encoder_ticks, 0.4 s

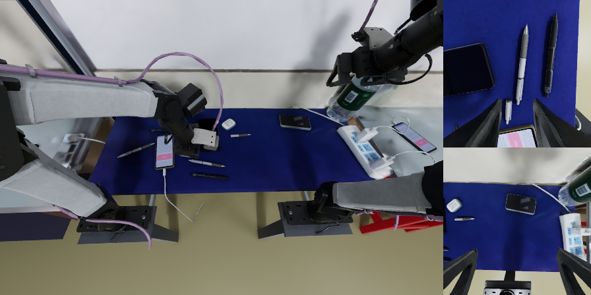R joints -12 75 90 -79 -6 -12, 274 -350 303, 45 2 -90, 3 -100 -1, 90. L joints -44 94 59 -47 10 51, 203 72 81, -1 -24 -97, -99 10 -1, 36. Camera -87 -1 563, 53 -3 -85, -3 -100 1
1911,2901,3074,1144,1977,1914,90,1545,3114,2725,1518,2163,2627,36

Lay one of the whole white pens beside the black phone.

1911,2901,3074,1144,1977,1914,90,1524,3155,2732,1536,2182,2650,36
